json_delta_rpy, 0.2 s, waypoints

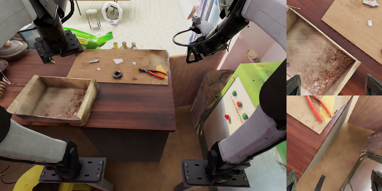R 363 -203 206, 35 24 -91, 53 -85 -2, 86. L 316 285 234, 39 31 -87, 58 -81 -3, 75. Camera -96 -8 543, 62 2 -79, 2 -100 -1

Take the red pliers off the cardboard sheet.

{"right": {"position": {"x": 21.0, "y": 26.3, "z": -15.9}, "rotation": {"roll": 0.6, "pitch": -0.9, "yaw": 10.2}, "grip": 0.86}, "left": {"position": {"x": 8.5, "y": 3.7, "z": -12.7}, "rotation": {"roll": 1.3, "pitch": -1.7, "yaw": 10.6}, "grip": 0.74}}
